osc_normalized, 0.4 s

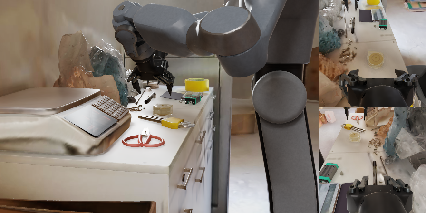R 459 -350 68, 2 75 -66, 100 -3 0, 41. L 363 32 81, -6 -67 -74, -100 9 -1, 98. Camera 94 1233 276, 20 -96 -19, -98 -21 0

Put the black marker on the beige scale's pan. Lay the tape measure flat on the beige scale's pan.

[-0.002, -0.004, -0.003, -0.007, 0.002, 0.001, 0.23, 0.013, -0.064, -0.008, 0.002, 0.004, -0.071, -0.88]
